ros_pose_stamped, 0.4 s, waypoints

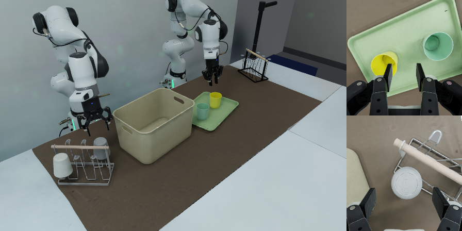R 492 -528 204, 29 -5 -96, -23 -97 -2, 81. L 531 194 213, 15 3 -99, -16 -98 -6, 40. Camera 1403 -896 935, -61 55 -57, 67 75 0
right_pose: {position: {x: 0.4925, y: -0.5281, z: 0.2040}, orientation: {x: 0.982, y: -0.115, z: 0.146, w: 0.009}}
right_gripper: {position: 0.0806}
left_pose: {position: {x: 0.5309, y: 0.1937, z: 0.2127}, orientation: {x: -0.994, y: 0.084, z: -0.072, w: 0.023}}
left_gripper: {position: 0.0395}

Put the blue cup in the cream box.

right_pose: {position: {x: 0.4884, y: -0.5308, z: 0.2086}, orientation: {x: 0.981, y: -0.109, z: 0.159, w: 0.018}}
right_gripper: {position: 0.0809}
left_pose: {position: {x: 0.5153, y: 0.0773, z: 0.1430}, orientation: {x: -0.984, y: 0.102, z: -0.139, w: 0.037}}
left_gripper: {position: 0.0400}
